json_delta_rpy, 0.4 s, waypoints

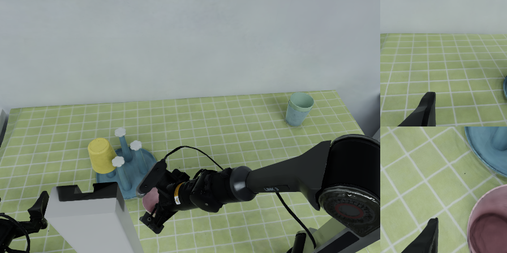R 186 -4 83, 32 50 -80, 84 -55 -1, 100. L 177 282 174, 96 -9 -27, -8 -100 5, 100. Camera -130 -55 727, 65 -7 -76, -10 -100 0

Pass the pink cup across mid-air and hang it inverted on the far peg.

{"right": {"position": {"x": 2.1, "y": -1.4, "z": -1.5}, "rotation": {"roll": 0.5, "pitch": -0.7, "yaw": -0.3}}}
